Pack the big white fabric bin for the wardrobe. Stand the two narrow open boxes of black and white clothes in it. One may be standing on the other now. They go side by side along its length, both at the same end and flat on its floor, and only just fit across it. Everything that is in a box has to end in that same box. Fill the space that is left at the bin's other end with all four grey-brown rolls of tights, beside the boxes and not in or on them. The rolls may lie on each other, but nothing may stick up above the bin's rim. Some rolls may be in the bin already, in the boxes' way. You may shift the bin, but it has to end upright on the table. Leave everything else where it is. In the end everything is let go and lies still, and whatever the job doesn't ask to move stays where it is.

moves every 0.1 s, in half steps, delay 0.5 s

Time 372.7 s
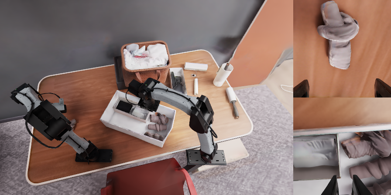C559 R502704356503599512590503456020 L366711340504599487539487409074

R604518578504582532507
R593524588501580522500
R561528592496570506500
R537538588484562493500
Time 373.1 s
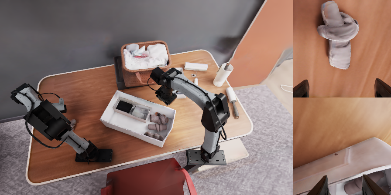C559 R528704368496600506562507422043 L366711340504599487539487409074

R514528573485546487500
R509516547487536485500
R511500515493524490500
R512492501496516492500
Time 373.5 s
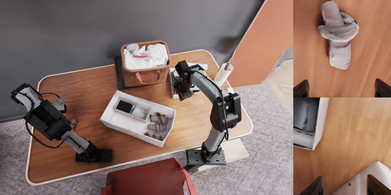C559 R547708377490599508527510404049 L366711340504599487539487409074

R508492494498510496500
R506492498498508496500
R504492500500506498500
R502492502
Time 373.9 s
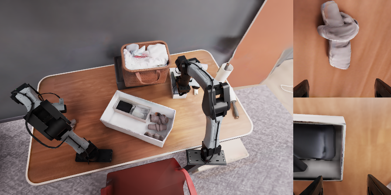C559 R549714390497600502505502400049 L366711340504599487539487409074

R502494502
R500496502
hold
hold
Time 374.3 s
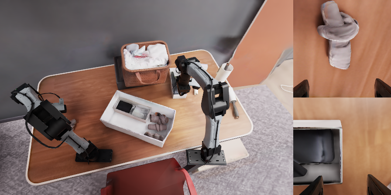C559 R549714389498600500502500400049 L366711340504599487539487409074

hold
hold
R500518504
R498538508502500500500
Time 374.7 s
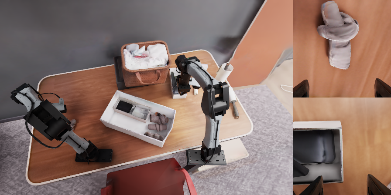C559 R550713389499600501501501400049 L366711340504599487539487409074

R498568506
R500594502
R500588504
R497572510
R495540514506500502500
R495520512
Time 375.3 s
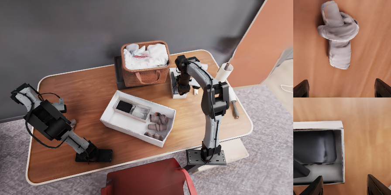C559 R550716389499600501500501400049 L366711340504599487539487409074

R498512508
R498510504
R500510502
R500510500
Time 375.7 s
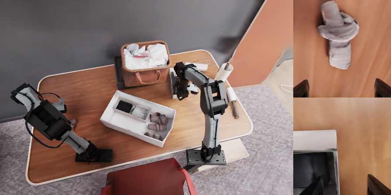C559 R550727388500600499500499400049 L366711340504599487539487409074

R500508500500498500460
R500508496500498500460
R500504496500498500470
R500502498500500500491
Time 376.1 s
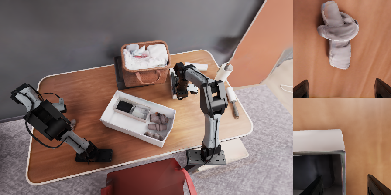C559 R550728390499600501500501400049 L366711340504599487539487409074

hold
hold
hold
R503476488
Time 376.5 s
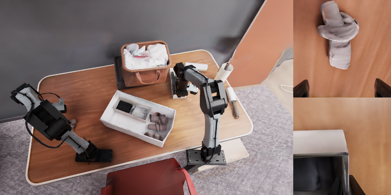C559 R550729390499600501500501400006 L366711340504599487539487409074

R505454480496500500498
R505438478
R506420474498500500498
R505428476
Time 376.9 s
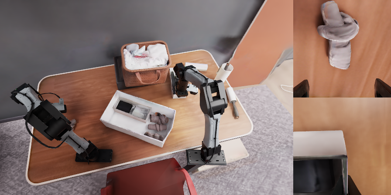C559 R550729390499600502500502400003 L366711340504599487539487409074

R503440484
R500452500508500502498
R498456508510500505498
R497456510512500505498
R495456510512500505498
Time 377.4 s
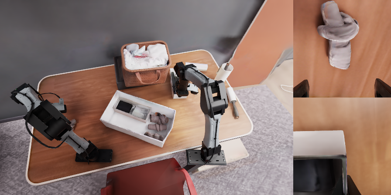C559 R550726388500600498500498400003 L366711340504599487539487409074

R493460512512498505498
R493470516512500505498
R495486514508500502498
R496500508
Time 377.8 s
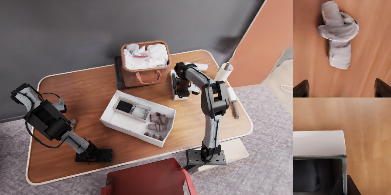C559 R551724385501600496500496400003 L366711340504599487539487409074

R498504506
R498504506
R498504506
R498504506
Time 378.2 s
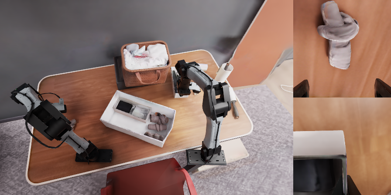C559 R551719386500600500500500400003 L366711340504599487539487409074

R498504504
R500506502
R500506500
R500506500
R500506498
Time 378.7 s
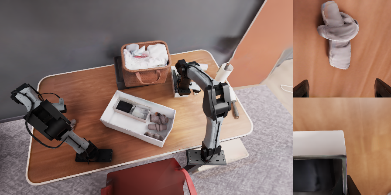C559 R551719386499600501500501400003 L366711340504599487539487409074

R500506498
R500506498
R500504498
R500506498
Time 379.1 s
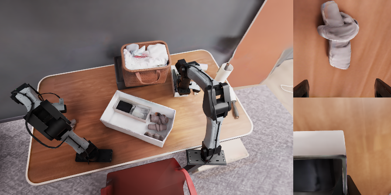C559 R551718387499600502500502400003 L366711340504599487539487409074

R500504498
R500504498
R505496480500498502498
R508486462502498502498
R519464419506496506498
R525434387512494509498
R528406363521492513498
R529400355523492515498
R525410347521488515498
R522422341515486513498
R493438351508470508498
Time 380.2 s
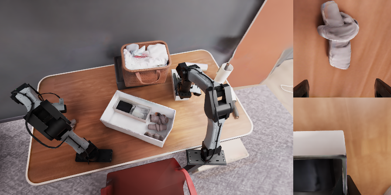C559 R553718376498600499501499400003 L366711340504599487539487409074

R468448360502456504498
R417464383496428496498
R386474401493410490498
R359476437493404486498
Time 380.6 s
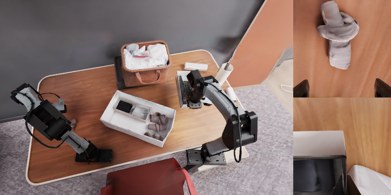C559 R557704356491599512503512401003 L366711340504599487539487409074

R349474473495406484498
R345478505499412482498
R346478521499414482498
R360488526503424486498
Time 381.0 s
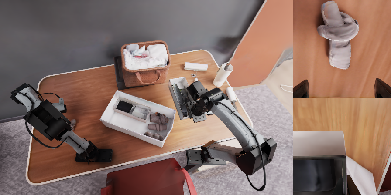C559 R550695335486598511530515406003 L366711340504599487539487409074

R374496527503432486498
R419522513503452488498
R448540505503468488498
R476554499503484490498
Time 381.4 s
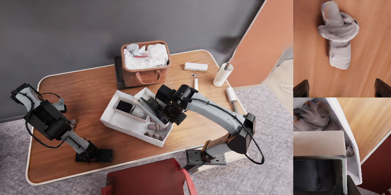C559 R522691331491600499573506432003 L366711340504599487539487409074

R476558501502490494498
R472562496504494498498
R466564492
R465554488
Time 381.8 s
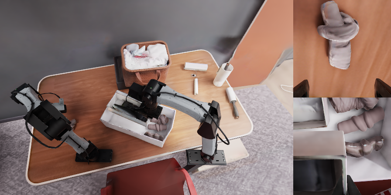C559 R499693336495600497590503457003 L366711340504599487539487409074

R465542486
R469534488
R475532486
R487524491
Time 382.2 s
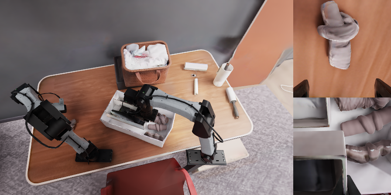C559 R495702335499600496593500462003 L366711340504599487539487409074

R496518494
R502512496
R504510496
R504508496
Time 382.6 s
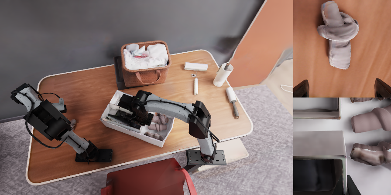C559 R490707333498600497593501463003 L366711340504599487539487409074

R504508496
R504506496
R502504496
hold
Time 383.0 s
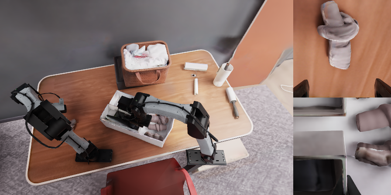C559 R488709333497600497593502463003 L366711340504599487539487409074

hold
hold
R500506500
R500512500
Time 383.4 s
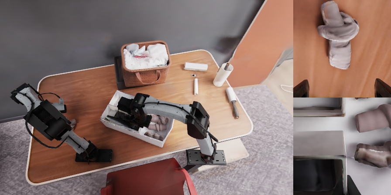C559 R488710332498600498593501462003 L366711340504599487539487409074

R500514500
R500514500
R498514500
R498514500
R496514502
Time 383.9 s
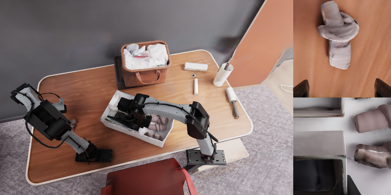C559 R489710332499600498593501462003 L366711340504599487539487409074

R494514502
R494514502
R496516502
R496518502
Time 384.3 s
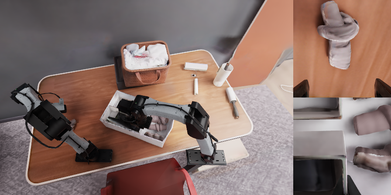C559 R489713332500600498593500462003 L366711340504599487539487409074

R496516502
R496516502
R496518502
R496518502
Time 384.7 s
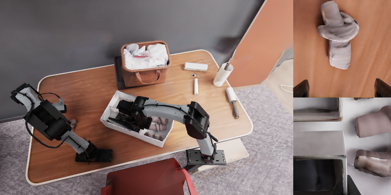C559 R489716332499600498593500462003 L366711340504599487539487409074

R498520500
R496522502
R498520500
R496520502498500504498
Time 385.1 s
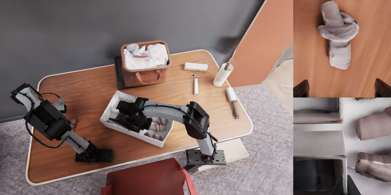C559 R489718332499600499593501462003 L366711340504599487539487409074

R496520502
R496518502
R494516502
R494518504498498506498
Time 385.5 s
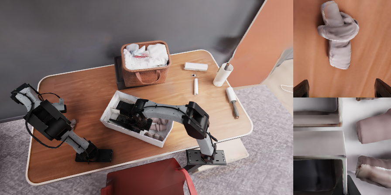C559 R489721332499600499593500462003 L366711340504599487539487409074

R496518502
R496520502
R494518504498500506498
R494516504498500506498
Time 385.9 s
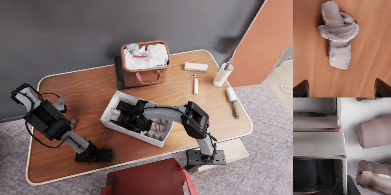C559 R490723332499600499593501462003 L366711340504599487539487409074

R496512504
R494504504
R496502504
R498502502
